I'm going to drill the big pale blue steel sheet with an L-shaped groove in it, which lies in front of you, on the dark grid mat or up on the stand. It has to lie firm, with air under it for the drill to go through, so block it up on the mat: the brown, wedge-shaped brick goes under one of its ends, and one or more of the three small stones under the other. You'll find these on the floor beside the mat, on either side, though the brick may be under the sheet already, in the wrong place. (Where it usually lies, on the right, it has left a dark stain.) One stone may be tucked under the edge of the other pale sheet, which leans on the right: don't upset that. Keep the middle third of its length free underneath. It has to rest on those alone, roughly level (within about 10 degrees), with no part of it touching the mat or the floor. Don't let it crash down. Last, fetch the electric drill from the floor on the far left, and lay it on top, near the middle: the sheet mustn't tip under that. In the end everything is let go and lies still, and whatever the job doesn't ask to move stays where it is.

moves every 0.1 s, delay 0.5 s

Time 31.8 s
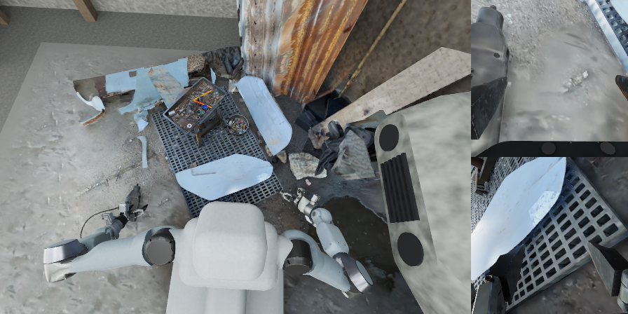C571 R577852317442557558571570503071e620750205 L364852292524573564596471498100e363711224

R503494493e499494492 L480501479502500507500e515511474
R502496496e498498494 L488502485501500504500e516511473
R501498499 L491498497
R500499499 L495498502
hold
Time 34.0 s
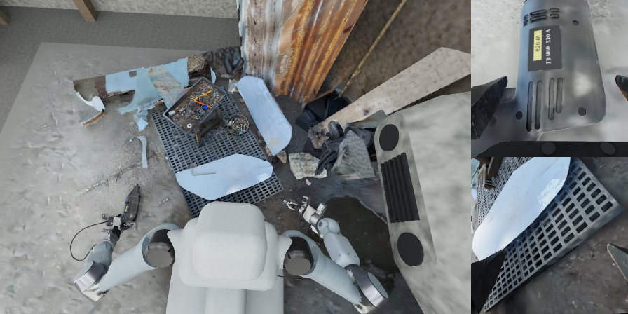C571 R580844305442557558571570503101e624737196 L342873283505570571600501492100e378742207

L500505503500500500460
L501502501500500500460
L501501499500500500460
L499502498500499500460
L499502498500499500460
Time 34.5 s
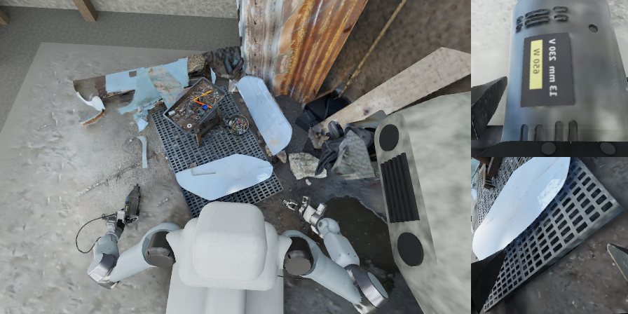C571 R580844305442557558571570503101e624737196 L342880292505570571600501492101e382753213

L499502498499499500460
L499497498
L499493498
L499484499
L498475504
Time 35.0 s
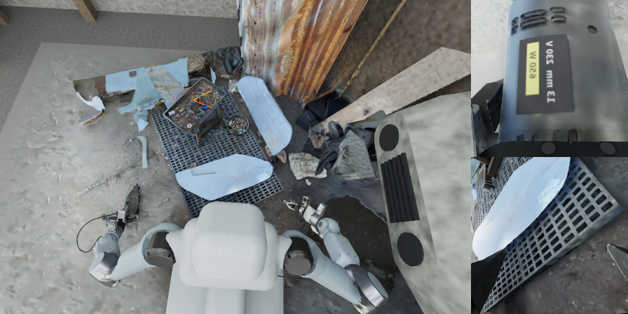C571 R580844305442557558571570503101e624737196 L342881293506570571600501492086e383754214

L496459509503500502490
L496449511503501501490
L499448511
L500451511e489459486
L501464509e495472488
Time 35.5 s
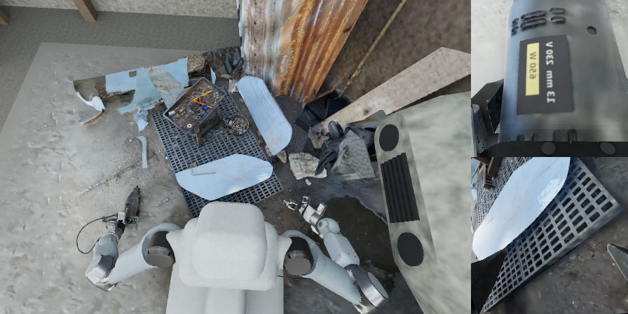C571 R580844305442557558571570503101e624737196 L343879290505572569600499493086e381749211

L500474509
L498484509
L498490510
L498492510
L497492510
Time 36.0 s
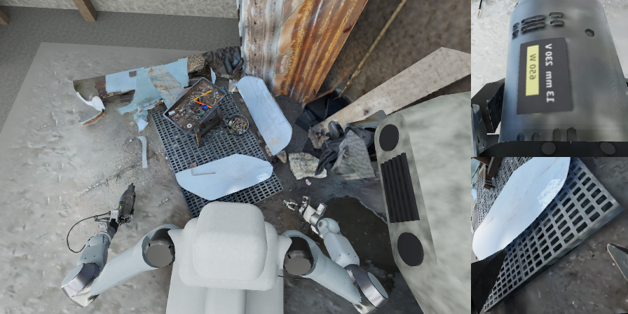C571 R580844305442557558571570503101e624737196 L342859290505572569600500493086e374731204

L497492510
L497492510503499501490
L498494508
L500497504
hold
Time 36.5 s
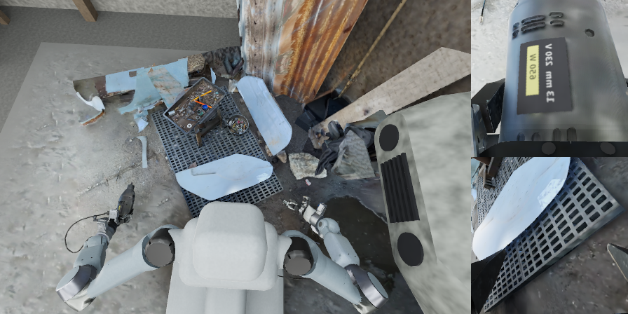C571 R580844305442557558571570503101e624737196 L343856290506572569600500492086e374726202

hold
L504499503500501500490
L509500504
L522500509500503500490
L533501512500505500490
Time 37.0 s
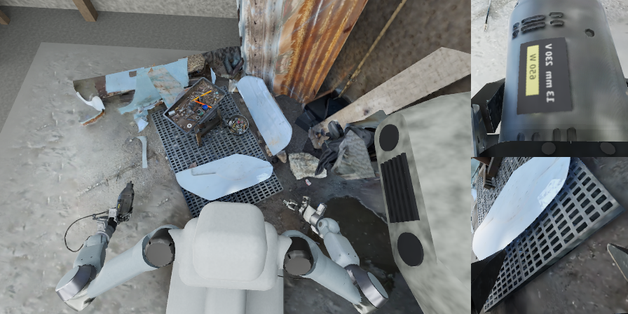C571 R580844305442557558571570503101e624737196 L342854292505571571600501493086e373726202

L549501517501507499490
L557501519500507499490
L563501521500508499490
L564500522501509499490e503507498
L564500523501508498490e505512498
L563499524501507498490
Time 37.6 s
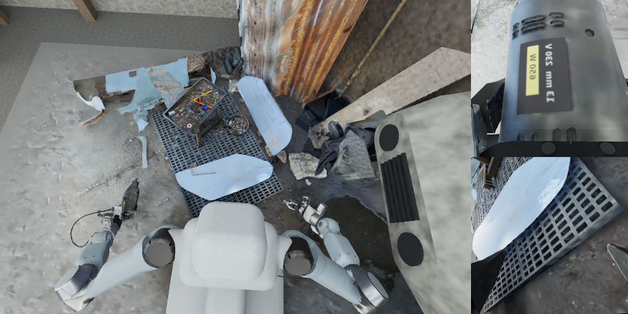C571 R580844305442557558571570503101e624737196 L352854296507570571599502488086e373725202

L563499524501508499490
L565499524501508499490
L565498524501508499490
L565497524502508498490
L566497524502509498490e511528505
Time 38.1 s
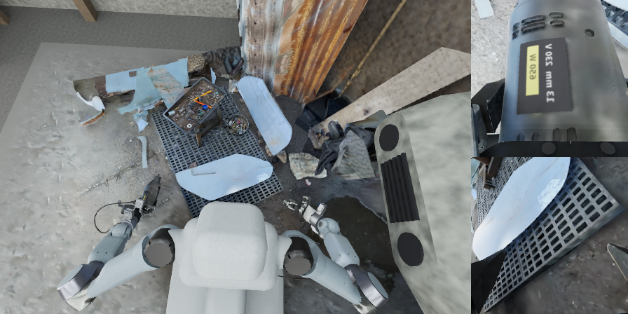C571 R580844305442557558571570503101e624737196 L381855305517570569597501475086e374728203

L565498524501508499490e513531505
L565496525501508498490
L565495526502508498490
L565495526502508499490
L566496525502508499490
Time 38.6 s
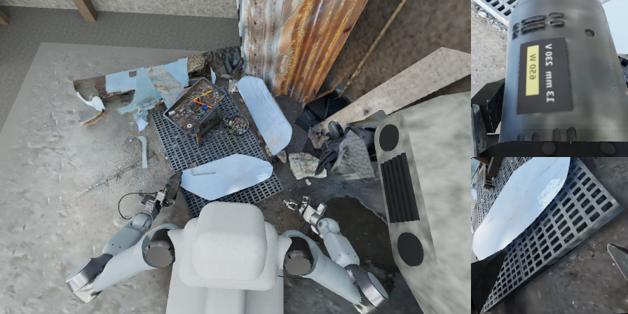C571 R580844305442557558571570503101e624737196 L410855316526569567593501462086e375736207

L567494526502509498490
L566494525502509498490e524536518
L566494525502508498490e527536519
L565496524502508498490
L564496524502509499490
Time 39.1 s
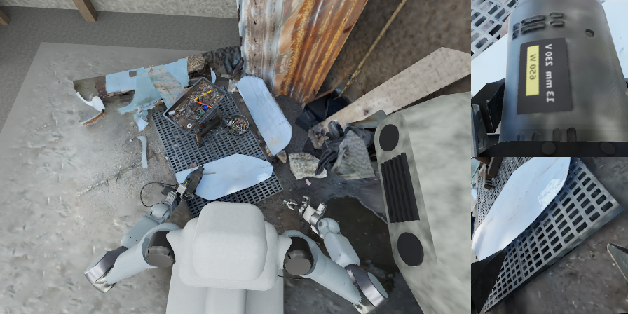C571 R580844305442557558571570503101e624737196 L440856326535569563587501451086e382751212

L564495524502508499490
L561495523502508499490
L558495521501507499490
L542502515501505499490e525518521
L531506511502504499490
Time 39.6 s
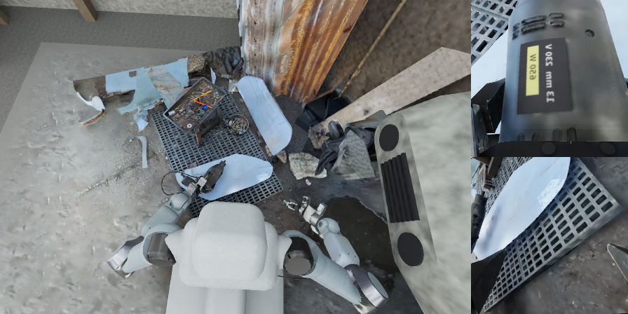C571 R580844305442557558571570503101e624737196 L471856336544568558579501439086e393768222

L517511505
L511510502
L509506501
L508504501
L509502502
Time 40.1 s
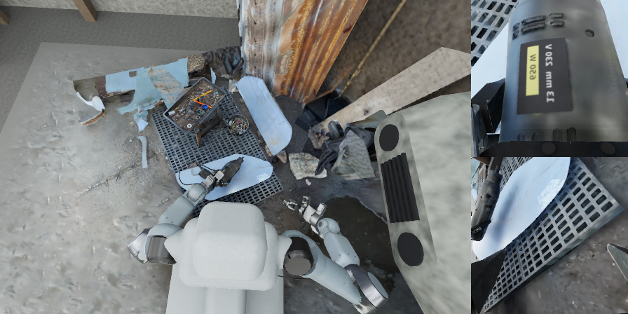C571 R580844305442557558571570503101e624737196 L495857345551567554572501431086e405778234

L509502502
L510499501
L509496500
L509496500500502499516
L509496500500502499516
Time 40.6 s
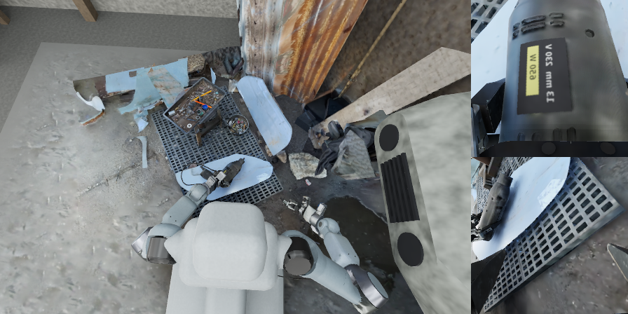C571 R580844305442557558571570503101e624737196 L496864346551567554572501431086e408780236

L508497499500501500513
L505505493499501501505
L504505493
L501504496
L501503497
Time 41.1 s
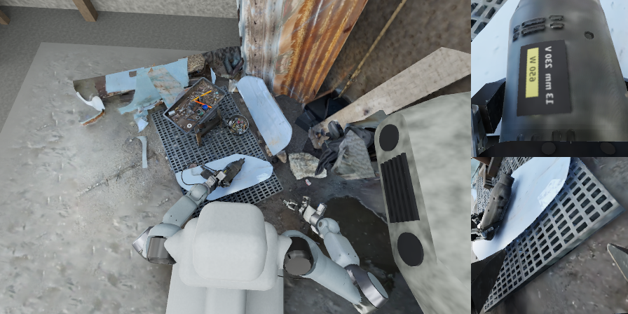C571 R580844305442557558571570503101e624737196 L497863347552566555572501430092e409780237

L501503497
L501502498
hold
hold
hold
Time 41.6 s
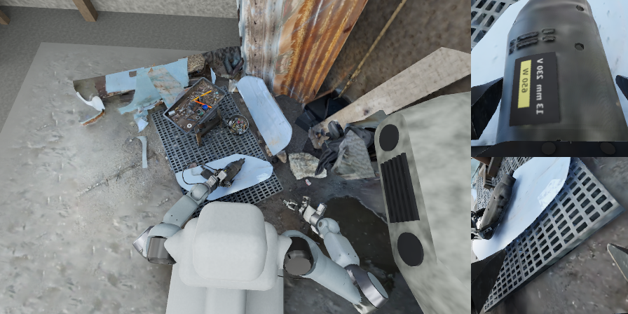C571 R580844305442557558571570503101e624737196 L498863347552566555571502430101e409781237

L499496497
L496493494
L490484489
L486476486
L478466482
L474459478
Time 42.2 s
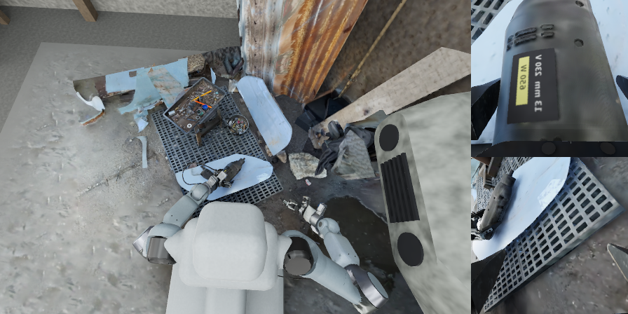C571 R580844305442557558571570503101e624737196 L498863346552566554571502430101e409780237

L468456479
L465454482
L463455484
L464457485
L470464487
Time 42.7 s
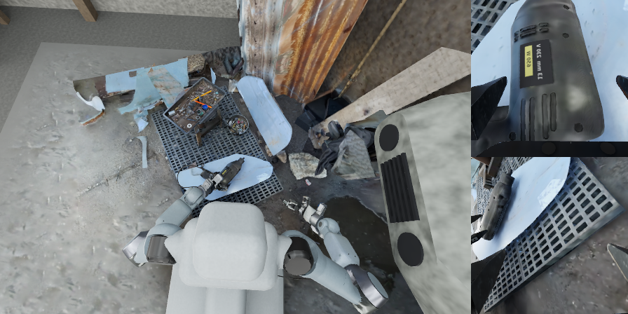C571 R580844305442557558571570503101e624737196 L491854338552567553571501429101e400774230

L475470490e482469485
L483479494e489479489
L489485498
L494492500
L497495502
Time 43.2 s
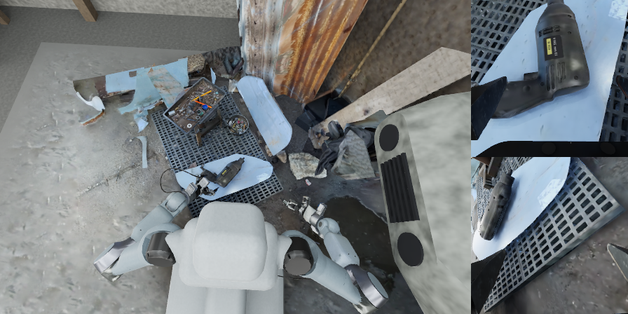C571 R580844305442557558571570503101e624737196 L473834328552566553571501430101e383756219

L498497503
L499497504
L498497504
L498497503
L499498503
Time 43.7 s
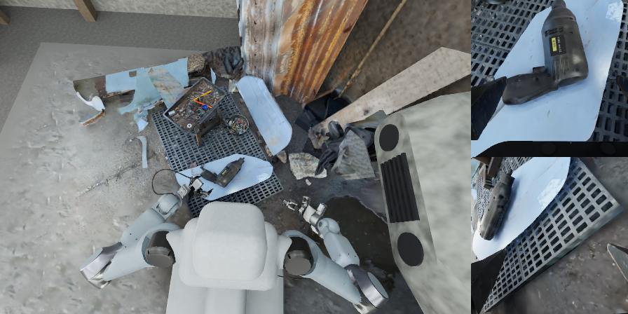C571 R580844305442557558571570503101e624737196 L467827324552566554571501430101e378747215

hold
hold
hold
hold
hold
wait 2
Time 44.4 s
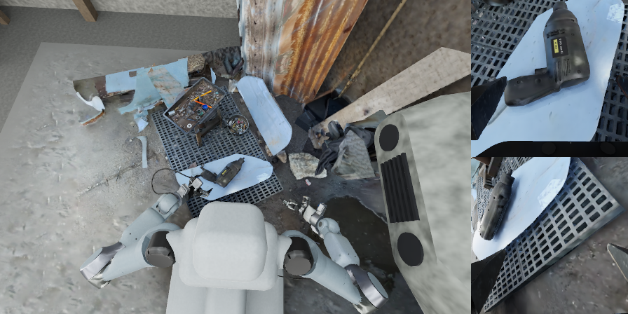C571 R580844305442557558571570503101e624737196 L467826325552566554571501430101e377747215

hold
hold
hold
hold
hold
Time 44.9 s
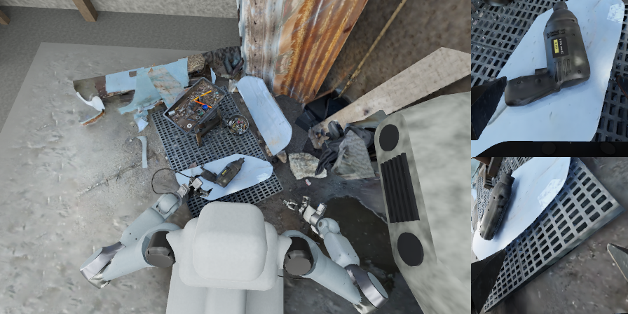C571 R580844305442557558571570503101e624737196 L467826325552566554571502430101e377747215

hold
hold
hold
hold
hold
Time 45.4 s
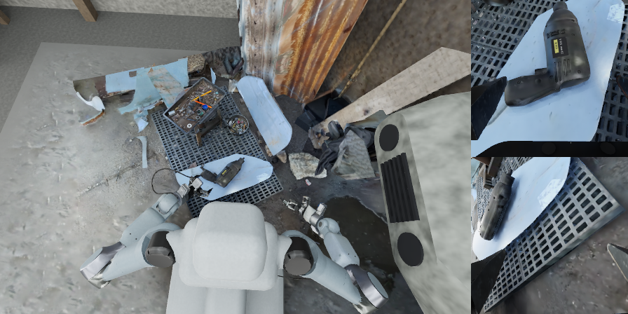C571 R580844305442557558571570503101e624737196 L467826325552566554571502430101e377747215

done
